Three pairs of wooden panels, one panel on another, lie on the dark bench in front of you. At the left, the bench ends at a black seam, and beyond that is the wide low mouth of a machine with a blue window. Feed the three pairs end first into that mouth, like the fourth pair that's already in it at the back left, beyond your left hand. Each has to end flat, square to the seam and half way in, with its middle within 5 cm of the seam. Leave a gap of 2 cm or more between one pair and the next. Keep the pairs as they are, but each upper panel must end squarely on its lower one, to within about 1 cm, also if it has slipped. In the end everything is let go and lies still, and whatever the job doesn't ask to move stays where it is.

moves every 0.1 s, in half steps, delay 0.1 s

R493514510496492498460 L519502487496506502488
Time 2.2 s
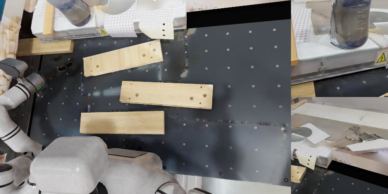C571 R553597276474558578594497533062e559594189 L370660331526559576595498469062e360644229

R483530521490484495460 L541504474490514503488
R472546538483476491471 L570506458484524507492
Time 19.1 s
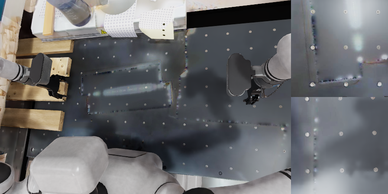C571 R541668286493600500505500600061e560598237 L366668299507600500495500400061e334594255

L502494500
hold
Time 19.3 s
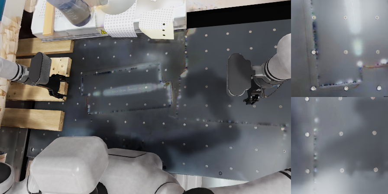C571 R541668286493600500505500600061e560598237 L366668299507600500495500400061e334594255

hold
hold
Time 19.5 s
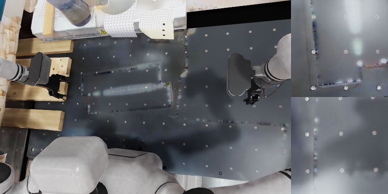C571 R541668286493600500505500600061e560598237 L366668299507600500495500400061e334594255

hold
hold
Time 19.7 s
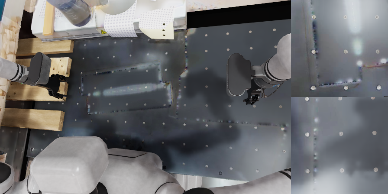C571 R541668286493600500505500600061e560598237 L366668299507600500495500400061e334593255

hold
hold
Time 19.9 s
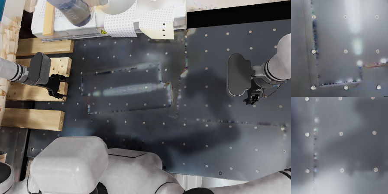C571 R541668286493600500505500600061e560598237 L366668299507600500495500400061e334593255

hold
hold
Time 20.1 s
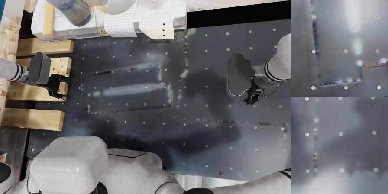C571 R541668286493600500505500600061e560598237 L366668299507600500495500400061e334593255

hold
hold
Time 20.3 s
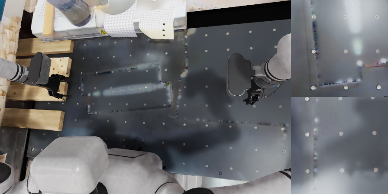C571 R541668286493600500505500600061e560598237 L366668299507600500495500400061e334593255

hold
hold
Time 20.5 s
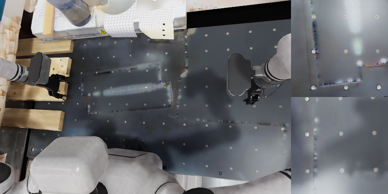C571 R541668286493600500505500600061e560598237 L366668299507600500495500400061e334593255

done
